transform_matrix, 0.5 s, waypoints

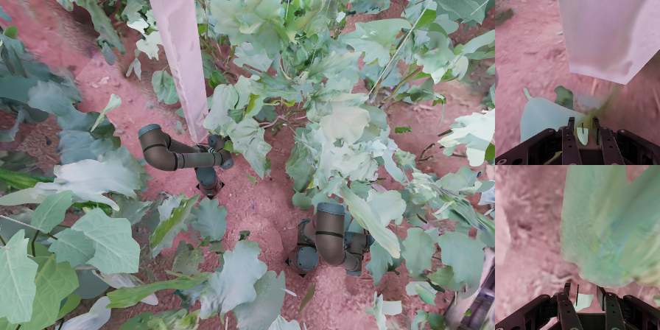R 275 -592 6, -1 -3 -100, 88 47 -2, 43. L 225 516 62, -14 52 -85, 96 27 1, 30. Camera -280 -187 1758, 29 24 -92, 64 -77 0
right matrix: -0.473 0.881 -0.008 0.275 0.881 0.473 -0.030 -0.592 -0.022 -0.021 -1.000 0.006; gripper: 0.043
left matrix: -0.233 0.962 -0.139 0.225 0.813 0.271 0.515 0.516 0.533 0.007 -0.846 0.062; gripper: 0.030

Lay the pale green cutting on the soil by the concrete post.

right matrix: -0.473 0.881 -0.008 0.275 0.881 0.473 -0.030 -0.593 -0.022 -0.021 -1.000 0.010; gripper: 0.042
left matrix: -0.234 0.962 -0.139 0.225 0.813 0.272 0.515 0.516 0.533 0.007 -0.846 0.062
